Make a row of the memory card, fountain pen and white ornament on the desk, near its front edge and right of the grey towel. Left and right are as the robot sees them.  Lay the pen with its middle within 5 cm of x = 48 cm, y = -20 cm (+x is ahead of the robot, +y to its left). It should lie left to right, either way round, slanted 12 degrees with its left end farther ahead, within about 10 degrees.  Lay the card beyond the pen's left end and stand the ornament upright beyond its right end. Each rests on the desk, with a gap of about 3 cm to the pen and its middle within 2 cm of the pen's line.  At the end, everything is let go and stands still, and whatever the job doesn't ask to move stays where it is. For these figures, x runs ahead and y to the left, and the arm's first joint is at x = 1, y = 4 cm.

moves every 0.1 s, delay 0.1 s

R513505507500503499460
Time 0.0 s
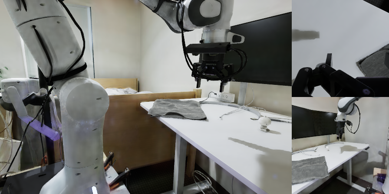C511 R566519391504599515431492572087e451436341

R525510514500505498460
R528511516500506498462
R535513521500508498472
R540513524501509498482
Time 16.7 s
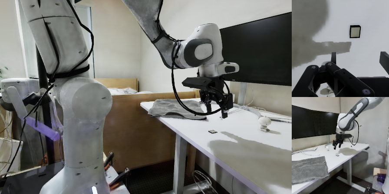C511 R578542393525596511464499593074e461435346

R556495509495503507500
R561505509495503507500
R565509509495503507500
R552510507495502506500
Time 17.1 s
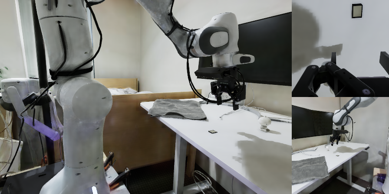C511 R589537395519598509467498594074e469436353

R553509507495502506500
R554508506495502506500
R559506506496502506500
R549507503496502505500
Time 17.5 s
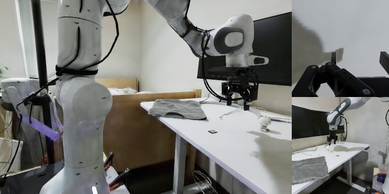C511 R601537397513599507468498595074e481440362

R552509503496502505500
R553510503496503506500
R556509504496503506500
R550510503496502505500
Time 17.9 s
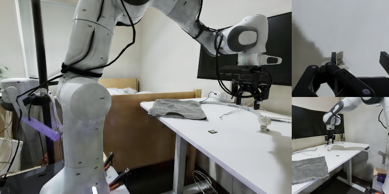C511 R610537398509599505470498595074e490445368

R547513503496502504500
R541514503497502504500
R537514503497502504500
R534513502498502503500
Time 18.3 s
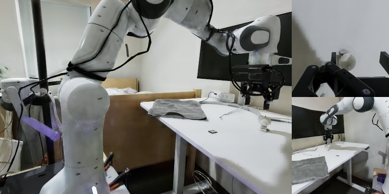C511 R622538398504600502471499596074e502453373

R530513502498501503500
R526513502499501502500
R523512502
R521514501499502502500
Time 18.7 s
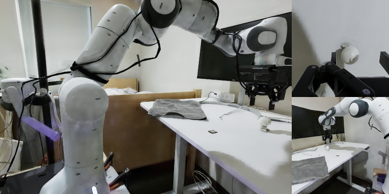C511 R627538399502600501472500596074e508459375

R519515501499502502500
R519516501499502502500
R516515501
R514514500
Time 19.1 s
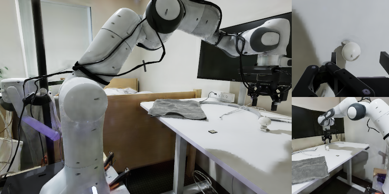C511 R630539399501600500472500596074e511463376

R511512500
R510511499
R509510499
R508510499
